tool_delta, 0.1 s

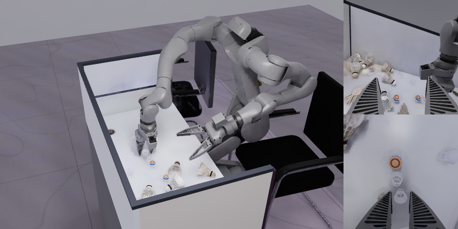R -131 1205 1439, -10 96 26, -94 -1 -34, 46. L 56 1034 1272, -90 33 -29, -39 -31 87, 119. Camera 1231, 0 56 83, 100 0 0

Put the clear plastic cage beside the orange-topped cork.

R495500477500505500501 L500500500500500500499
